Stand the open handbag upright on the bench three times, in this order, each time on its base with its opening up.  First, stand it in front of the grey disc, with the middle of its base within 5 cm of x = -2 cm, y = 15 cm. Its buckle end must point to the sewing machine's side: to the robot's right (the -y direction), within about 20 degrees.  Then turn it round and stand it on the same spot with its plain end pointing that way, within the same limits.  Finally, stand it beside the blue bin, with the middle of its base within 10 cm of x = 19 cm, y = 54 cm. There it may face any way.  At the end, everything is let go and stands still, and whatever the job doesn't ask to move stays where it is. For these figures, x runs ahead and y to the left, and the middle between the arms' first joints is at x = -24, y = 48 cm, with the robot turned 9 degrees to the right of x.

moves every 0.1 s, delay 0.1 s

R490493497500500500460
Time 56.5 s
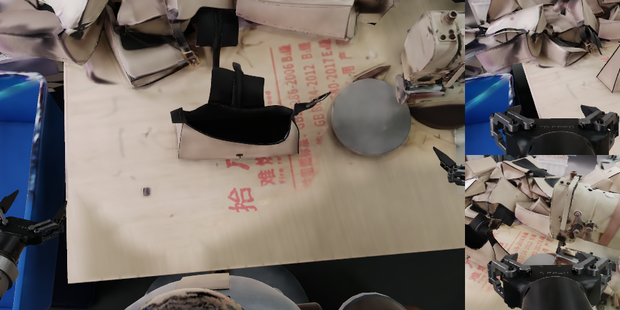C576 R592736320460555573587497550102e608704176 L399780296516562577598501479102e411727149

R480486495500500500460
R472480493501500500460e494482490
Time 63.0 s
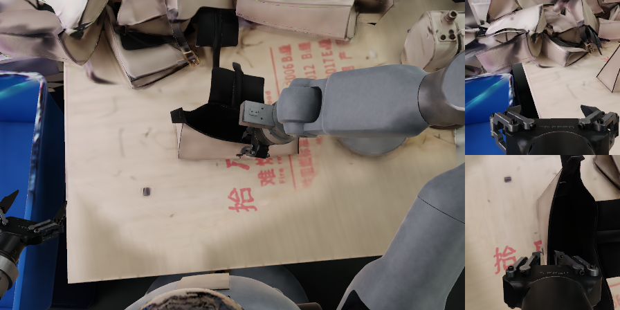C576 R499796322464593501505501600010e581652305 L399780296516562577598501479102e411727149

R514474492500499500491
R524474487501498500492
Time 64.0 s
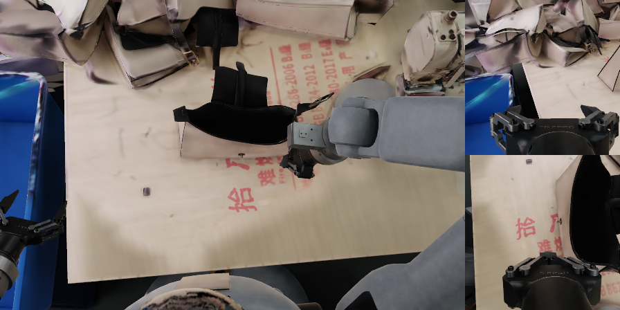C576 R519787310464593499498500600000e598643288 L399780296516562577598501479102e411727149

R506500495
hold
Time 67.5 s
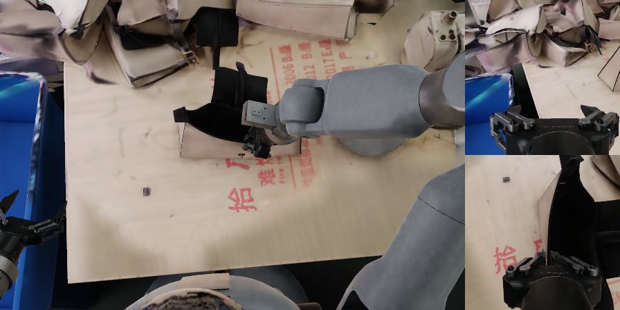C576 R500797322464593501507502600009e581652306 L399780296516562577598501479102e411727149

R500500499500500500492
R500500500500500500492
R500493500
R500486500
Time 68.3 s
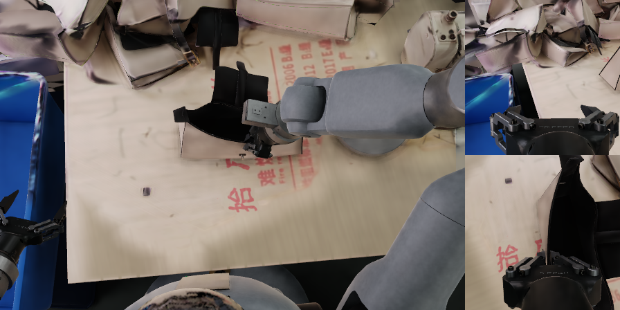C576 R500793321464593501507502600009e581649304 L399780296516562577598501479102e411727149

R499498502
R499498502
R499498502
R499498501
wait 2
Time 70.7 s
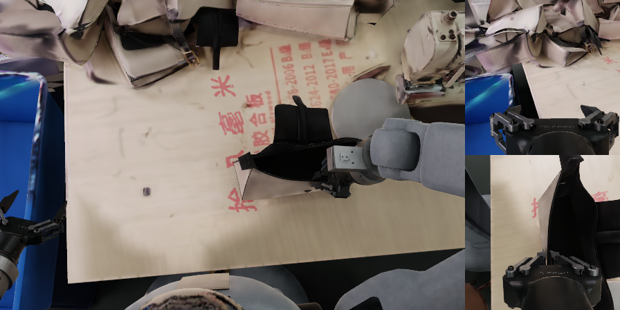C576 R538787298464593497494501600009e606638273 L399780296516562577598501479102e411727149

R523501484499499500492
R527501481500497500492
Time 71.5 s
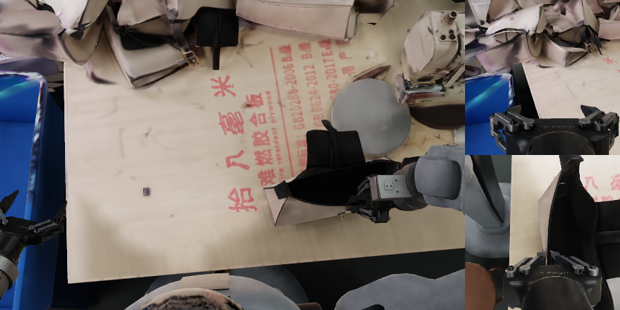C576 R556790286464593495488501599009e609635263 L399780296516562577598501479102e411727149

R509506493
R505507496
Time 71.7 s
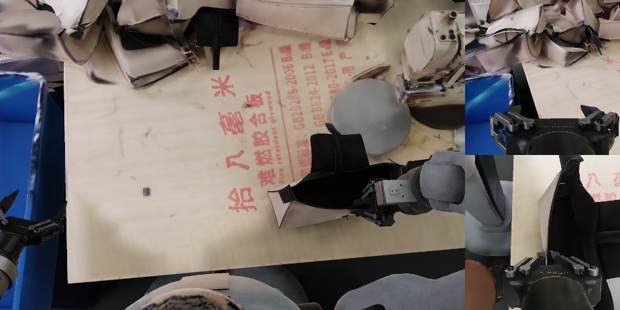C576 R558791285465593495488500599009e609636263 L399780296516562577598501479102e411727149

R502509497
R502510497
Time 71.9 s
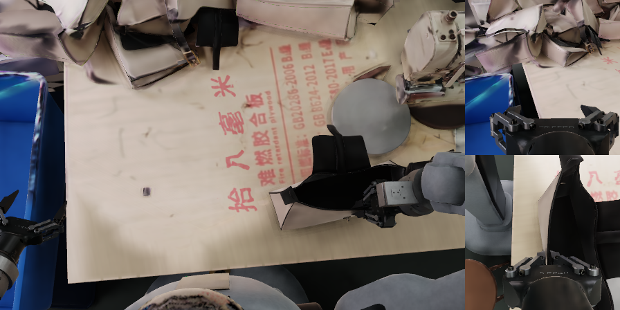C576 R558792285464593495488501599009e610637264 L399780296516562577598501479102e411727149

R501508498
R502506499
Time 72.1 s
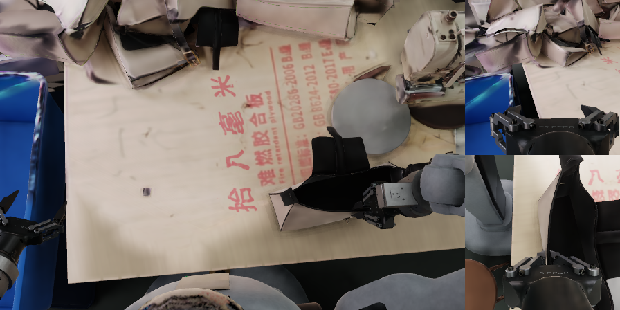C576 R558794285464593495488501599009e611638264 L399780296516562577598501479102e411727149

R501506499
R502505499
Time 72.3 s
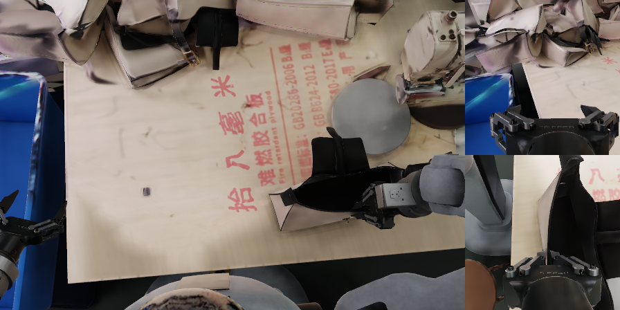C576 R558795285464593495488501599009e611639265 L399780296516562577598501479102e411727149

R501505498
R501504498
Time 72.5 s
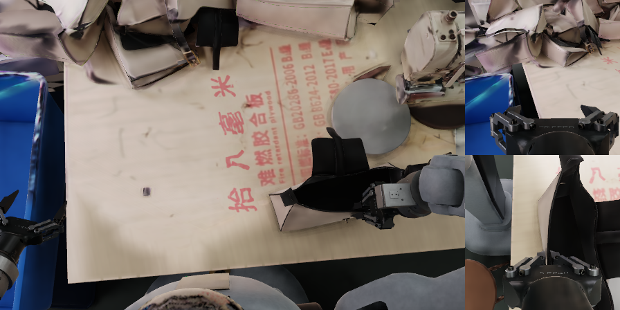C576 R558795285464593495488501599009e611640265 L399780296516562577598501479102e411727149

R501503498499500500540
R501502499499500500540
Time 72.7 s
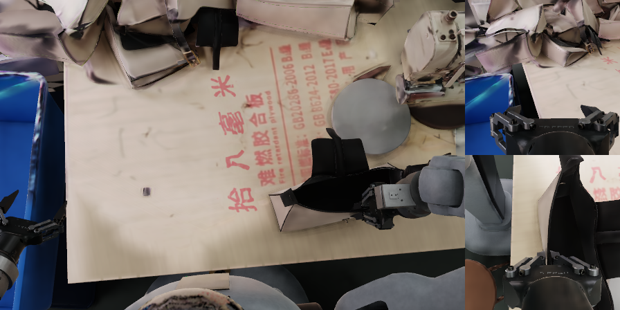C576 R558796285464593495488501599014e612640266 L399780296516562577598501479102e411727149

R501501498499500500537
R501501497499500500518
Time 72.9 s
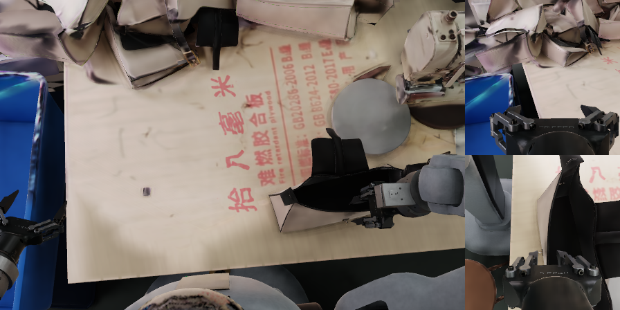C576 R558796285464593495488501599039e612640266 L399780296516562577598501479102e411727149

R501501497500500500506
R501501498
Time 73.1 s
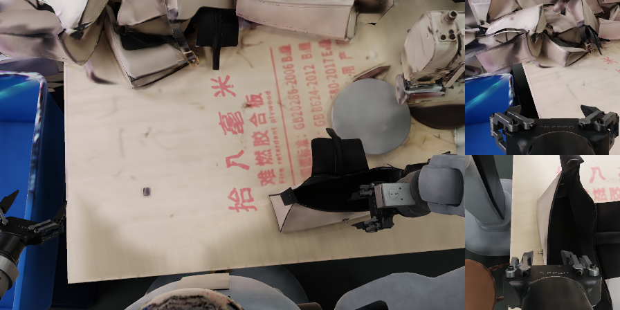C576 R558796285464593495488501599051e612640266 L399780296516562577598501479102e411727149

R501501498
hold
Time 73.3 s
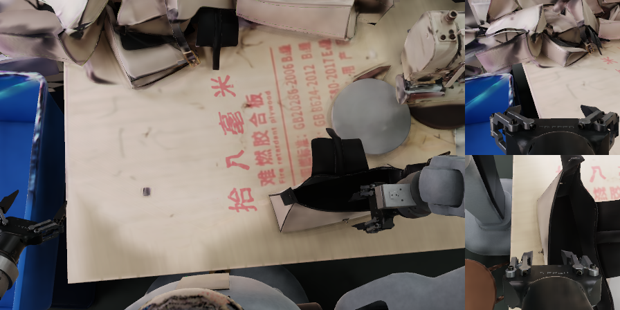C576 R558796285464593495488501599051e612640266 L399780296516562577598501479102e411727149

hold
R501501499500500493500
R501501500501500486500
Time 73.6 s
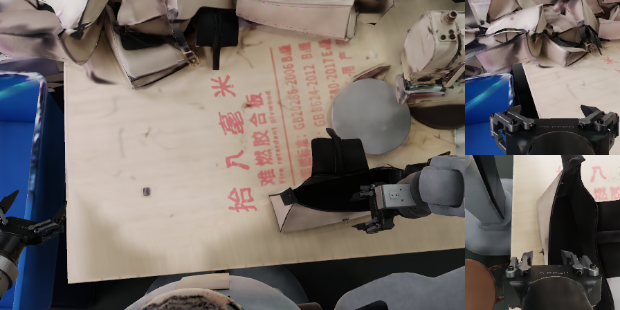C576 R559797285466594495488501599051e611640266 L399780296516562577598501479102e411727149

R496498500502498485500
R496499498501498485500
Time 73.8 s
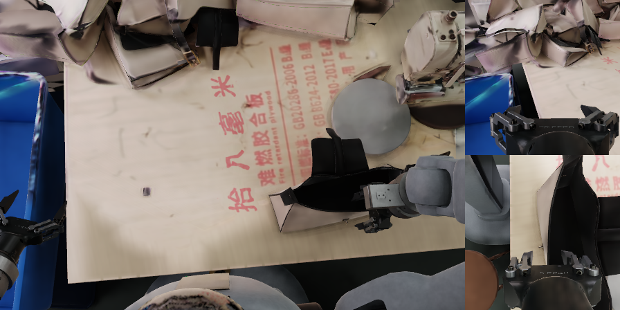C576 R560797285477597496489501599051e609639269 L399780296516562577598501479102e411727149

R497500498501499485500
R496500499502499485500
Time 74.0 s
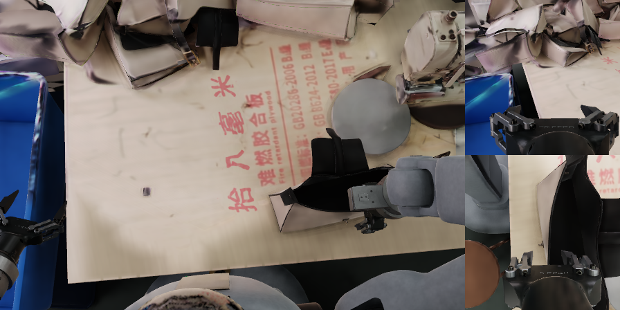C576 R561797285489599497489502599051e606639273 L399780296516562577598501479102e411727149

R496499498501499492500
R495499498e492498509
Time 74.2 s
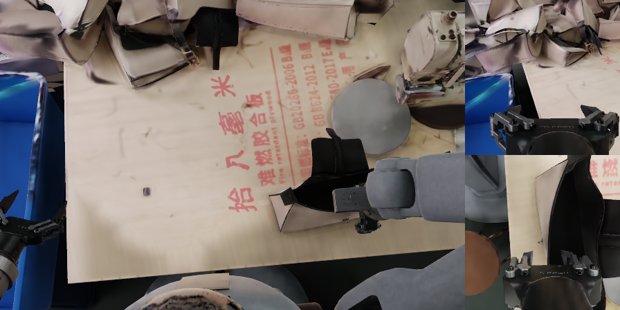C576 R561798285498600498489502599051e604640278 L399780296516562577598501479102e411727149

Re494497504
hold
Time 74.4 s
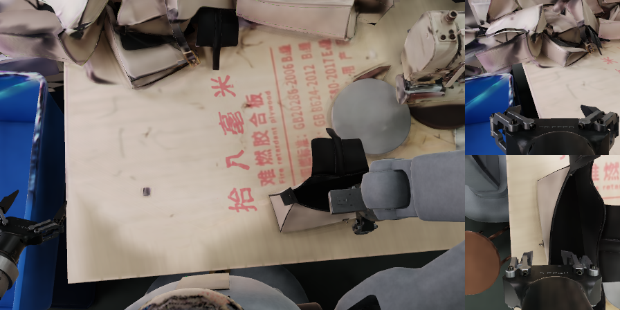C576 R560797285498600498488502599051e603640279 L399780296516562577598501479102e411727149

hold
hold
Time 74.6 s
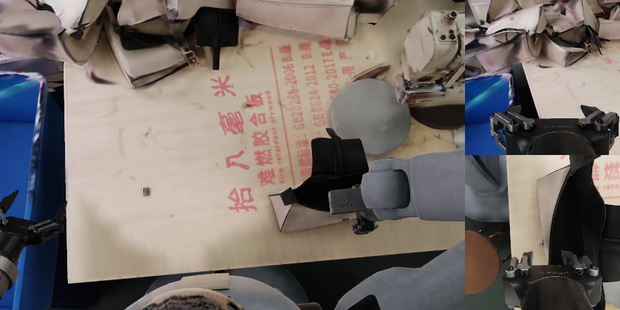C576 R560797285498600498488502599051e603639279 L399780296516562577598501479102e411727149

R500500500500500500460
R500500500500500500460
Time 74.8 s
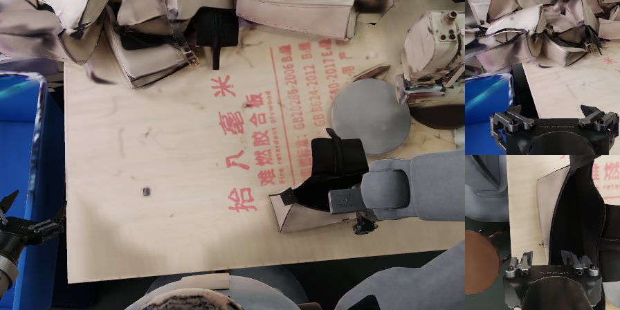C576 R560797285498600498488502599046e603639279 L399780296516562577598501479102e411727149

R500500500500500500460
R500500500500500500478
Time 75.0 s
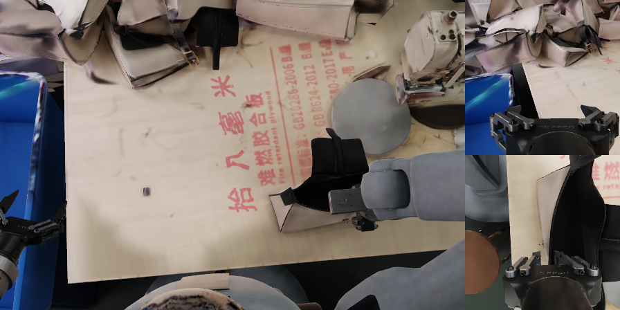C576 R560797285498600498488502599009e602639279 L399780296516562577598501479102e411727149

R500500500500500500492
R500500500500500500492
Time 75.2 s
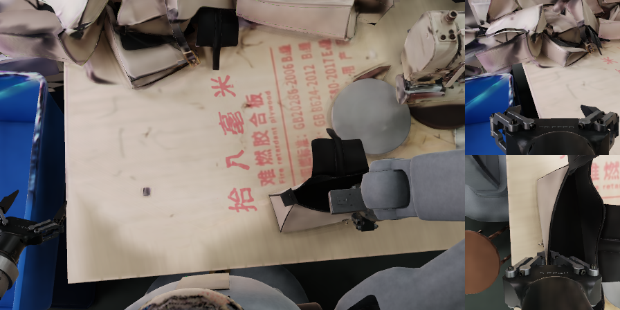C576 R560797285498600498488502599009e602639279 L399780296516562577598501479102e411727149

R500500500500500500492
R500488500
R500476500500499500492
R498473509501492500492e476467488
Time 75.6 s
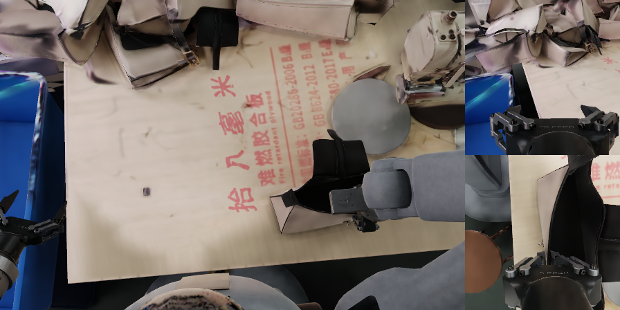C576 R560795284498600497488503599009e601636277 L399780296516562577598501479102e411727149

R497477516501486500492e472470495
R497485523501482499492
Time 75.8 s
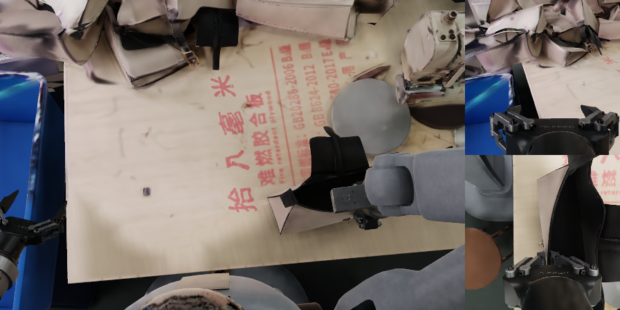C576 R560789285498600496478503598009e596629275 L399780296516562577598501479102e411727149

R495490528502480499492
R495495526502479500492
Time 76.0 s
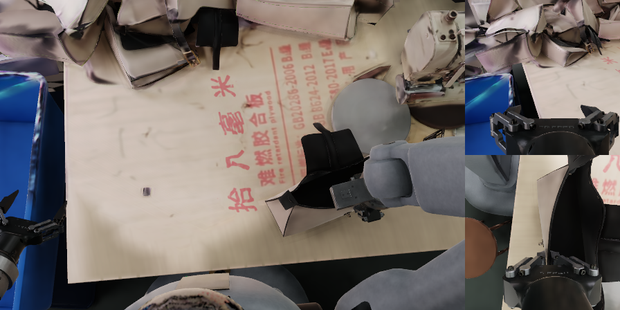C576 R559787290499600497465503593009e592626276 L399780296516562577598501479102e411727149

R495498521501480500492
R498500513500473500492
